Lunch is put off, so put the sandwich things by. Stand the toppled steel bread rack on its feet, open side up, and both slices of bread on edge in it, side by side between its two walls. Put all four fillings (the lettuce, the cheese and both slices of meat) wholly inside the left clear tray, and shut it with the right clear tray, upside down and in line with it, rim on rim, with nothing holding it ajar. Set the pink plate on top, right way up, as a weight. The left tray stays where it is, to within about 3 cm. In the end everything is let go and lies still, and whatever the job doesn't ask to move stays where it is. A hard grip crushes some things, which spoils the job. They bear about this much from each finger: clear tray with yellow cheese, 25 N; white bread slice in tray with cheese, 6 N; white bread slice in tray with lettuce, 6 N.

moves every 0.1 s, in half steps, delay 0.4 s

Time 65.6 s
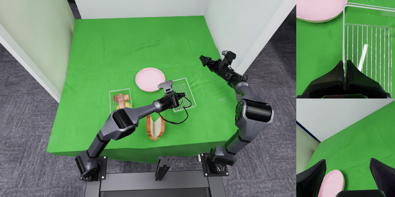C559 R578673413458525587579557521075 L530715376510579560596476517004

R358540429476450515500 L429446572528568468500
R357546427473448514500 L434452559523568473500
R367546431473450512500 L449466544519562479500
R380544435474454509500 L460472533516556482500
R400534445477460508500 L475480517512546488500
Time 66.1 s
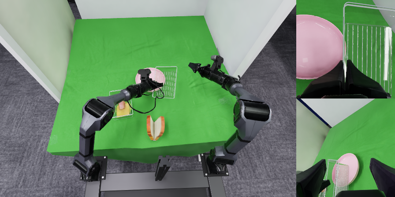C559 R559679404438530573569565531075 L510707400549557566586460469004

R415524456483466505500 L486482508509538492500
R435516467486474504500 L497488499504524494500
R449512474490480502500 L505492491500514496500
R467506484493488503500 L509494490498508496500
R482502493496494502500 L510494489498506496500
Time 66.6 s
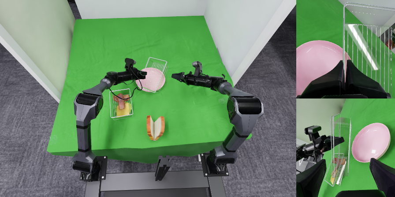C559 R535688392417535544552576539075 L497701412576541550565457437004

R489500496 L510494489498506496500
R493498499 L510494489498506496500
R495498498 L508496492
R495498498 L505498496
R495500498
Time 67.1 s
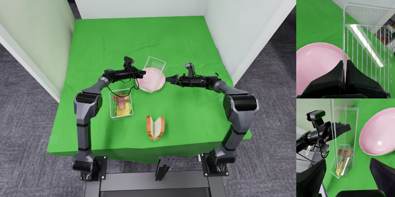C559 R528690388413535533547578540075 L496700412580539546559458432004

R495500498
hold
hold
hold
hold
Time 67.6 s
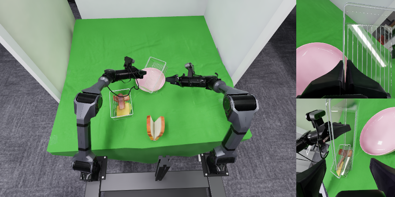C559 R527690388412535533547579540075 L497700411581538544558456431004

R483500505499504498500
R463500510498506496500
R449504518500506496500
R446506526501508497500
R455512526501508497500
R465514524500508500500
R482510519500508500500
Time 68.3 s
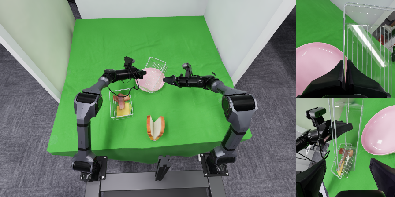C559 R523690387413537532547578540075 L497700411581538544558456431004

R496504515502506499500
R503500512
R505498511
R504500509
R504500509
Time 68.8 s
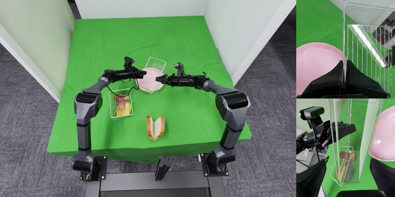C559 R514693390413537533549578539075 L497700411581538544558456431004

R503500507
R502500504
hold
hold
R500500500498500501495
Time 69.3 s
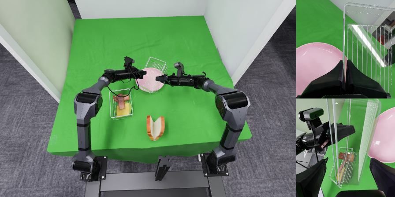C559 R514693391414538534550578539075 L497700411581538544558456431004

R500500500498500501495
R500500500498500501494
R500500500498500501494
R500500500498500501494
R500500500500500500494
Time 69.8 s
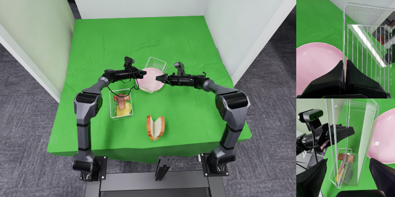C559 R515692391414537535550577539071 L497700411581538544558456431004

R499500498500500500494
R499500498500500500494
R499500498500500500494
R499500498500500500494
R499500498500500500494
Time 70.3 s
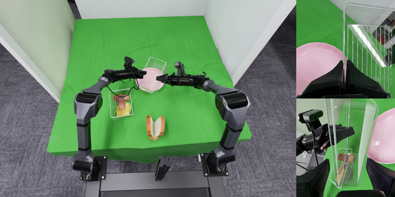C559 R515692391414537535550578539061 L497700411581538544558456431004

R499500498500500500494
R500500500500500500495
R500500500500500500495
R500500500500500500507
hold
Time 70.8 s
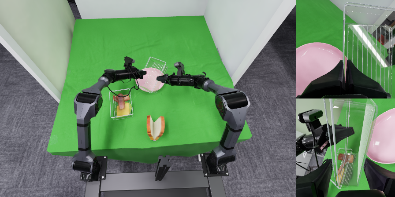C559 R515692391414537535550578539053 L497700411581538544558456431004

hold
hold
L500500500500500500522
L500500500500500500522
L500500500500498500513
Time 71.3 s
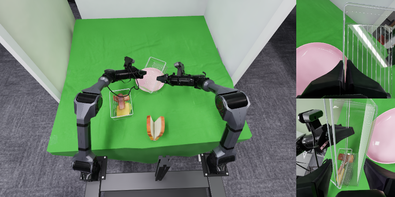C559 R515692391414537535550578539053 L497700411581538544558456431004

hold
hold
hold
hold
L481494491
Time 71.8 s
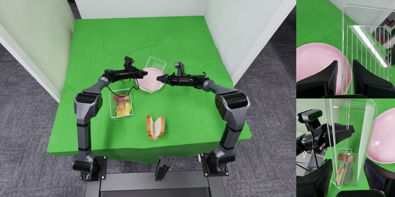C559 R515693392414538535550578538053 L497700411582538544557456431025

L462486484
L433472466501494502500
L408460453503490503500
L397460434510468513500
L400464421517448523500
L404472415520434541500
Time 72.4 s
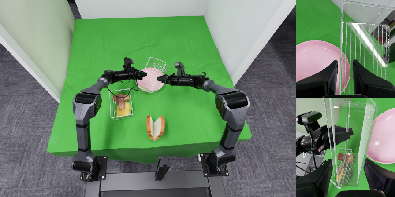C559 R515693392414538535550578538053 L494699408581539544559455432025

L410478413520430555500
R497498497512494497500 L412482409507438560500
R491496495521490493500 L411488406496446561500
R483492492543482488500 L413486426488456549500
R486494493535484491500 L434494435481472537500
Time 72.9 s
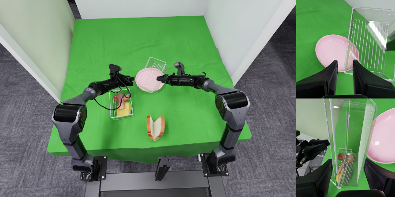C559 R515693392414538535550578538053 L474691392552546571585475454025

R482490495545482487500 L437496425468476531500
R477488493558476483500 L437498410449478524500
R471486489576468480500 L432490405442478517500
R466484487588466477500 L442486416443486505500
R466482487592466475500 L450488426446490497500
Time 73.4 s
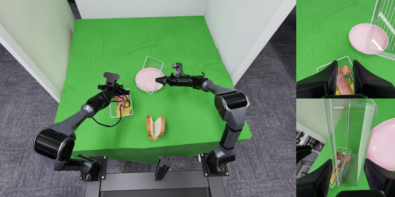C559 R513692391414536535550564558053 L459688375512563577598504481025

R465482485593468477500 L462492447458494494500
R465482485593468477500 L470492461468496492500
R465484485593468477500 L482492479482498495500
R465488485592468475500 L491492493492500497500
R462496484590466476500 L496494502
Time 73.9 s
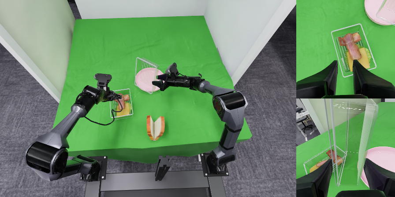C559 R507690389412532534541519589053 L449687359501586551599504490025

R462502484590464476500 L496494506
R462504484590462476500 L494494507
R462504484591462478500 L494494507
R462504484592462480500 L496496506
R460506483592462482500 L497500503
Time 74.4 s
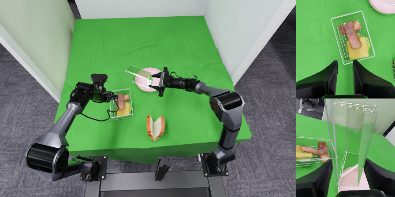C559 R500690386410529532516455588053 L446686355504591540600500491025

R462508482593462483500
R462508482591462484500
R446522480576468489500
R429538477560474493500
R420550476536484497500
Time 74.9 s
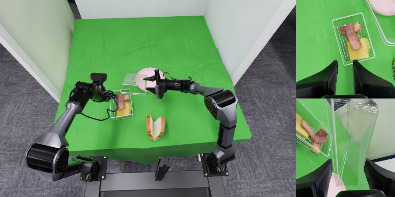C559 R493694383407528525485412544053 L446685356504591541600500491025

R417554480519492503500
R425550487508500503500
R431546493
R446536497
R456526499
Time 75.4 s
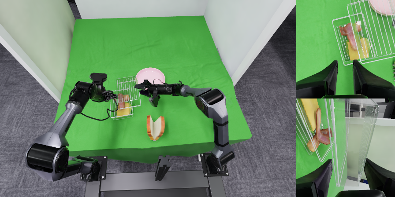C559 R481703378405527517473404498053 L446685356504591541600500491025

R475510502
R489498505
R496492506
R498490505
R498490505
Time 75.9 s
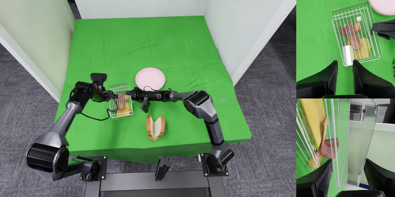C559 R469713375405527517472404496053 L446685356504591541600500491025

R498490505
R498492505
R499494503
hold
hold
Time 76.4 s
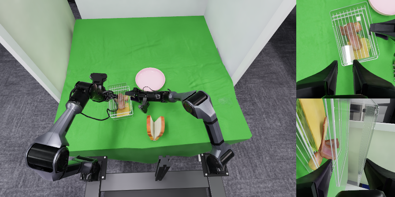C559 R468714375405526518472404496053 L446685356504591541600500491025

hold
R503510497
R505520491
R503528492
R502532490
R500522491
R500510491
R500504491
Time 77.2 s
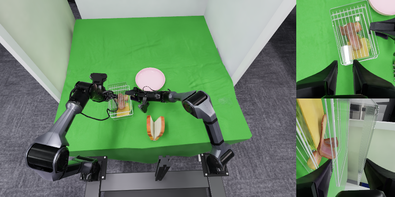C559 R468714376405526519473404496053 L446685356504591541600500491025

R500500491
R501502493
R500502491
R499502494
R500502496
hold
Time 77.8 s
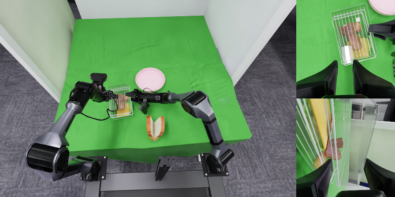C559 R468717376405526519473404496053 L446685356504591541600500491025

hold
hold
hold
R498496501499500498514
R496490500499500498511
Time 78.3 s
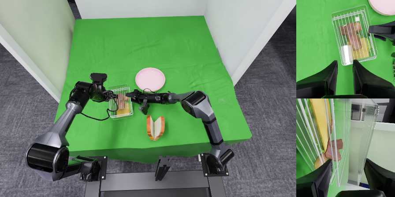C559 R468717375405525519473404496053 L446685356504591541600500491025

R496490502499500498506
R496492502
R496494502504500489500
R495496502505500482500
R492500501507500475500
R493500503508500473500
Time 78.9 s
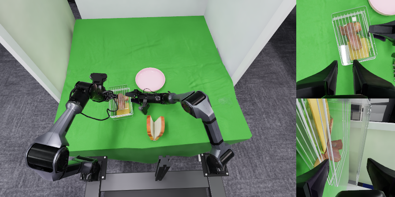C559 R468717375405525518474404497064 L446685356504591541600500491025

R512504508506502478500
R531506511505502487500
R548504520503502492500
R562504527502502495500
R576482550
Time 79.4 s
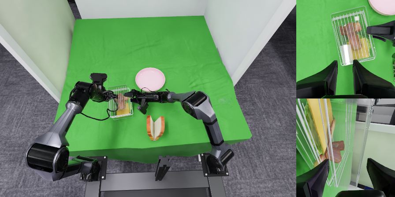C559 R467717374408534518464407495064 L446685356504591541600500491025

R583462566501504497500
R611452559497514499500
R630446548496524500500
R649446531495534502500
R657452521493540505500
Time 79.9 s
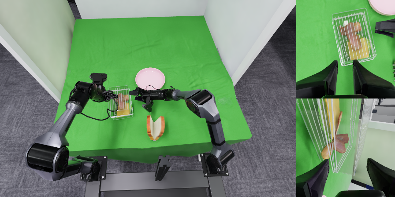C559 R476716378409537518462408494064 L446685356504591541600500491025

R660454516497544508500
R660452517501548508500
R651454517506546508500
R642456516508544508500
R621462513507540506500
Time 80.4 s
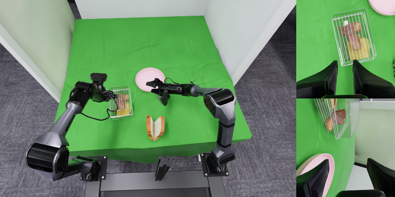C559 R503704386413535534464407504064 L446685356504591541600500491025

R602468510506534504500
R578478508505526502500
R562484508504520500500
R539494505502514499500
R523500503501508497500
